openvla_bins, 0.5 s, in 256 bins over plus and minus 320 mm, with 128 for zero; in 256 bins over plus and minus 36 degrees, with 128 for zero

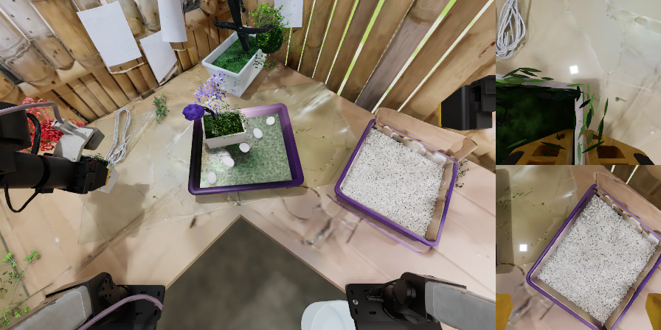R 364 -79 320, 1 -1 100, 100 -2 -1, 93. L -340 23 468, 11 9 99, 98 15 -12, 6. Camera 560, 0 -49 -87

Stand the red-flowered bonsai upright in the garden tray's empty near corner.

128 128 128 128 128 128 253 128 128 128 128 128 128 0
